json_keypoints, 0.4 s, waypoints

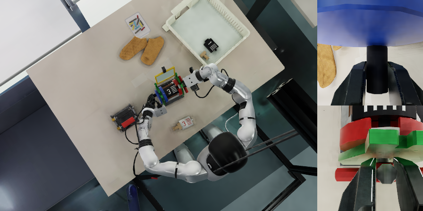R 361 -62 123, 17 63 -76, 99 -8 15, 13. L 400 95 61, 61 -63 -47, -56 7 -82, 16. Camera 188 191 1474, 11 -7 -99, -55 -84 0
{"right": {"points": [340.2, -137.1, 214.4, 344.3, -60.1, 120.9, 376.8, -62.9, 125.9]}, "left": {"points": [326.3, 171.2, 118.0, 389.9, 96.8, 46.2, 410.3, 94.2, 76.1]}}

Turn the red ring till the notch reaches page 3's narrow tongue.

{"right": {"points": [341.4, -140.1, 212.2, 333.4, -61.9, 117.6, 387.0, -66.9, 124.5]}, "left": {"points": [325.6, 171.6, 116.5, 392.4, 95.9, 49.9, 409.2, 94.1, 76.0]}}
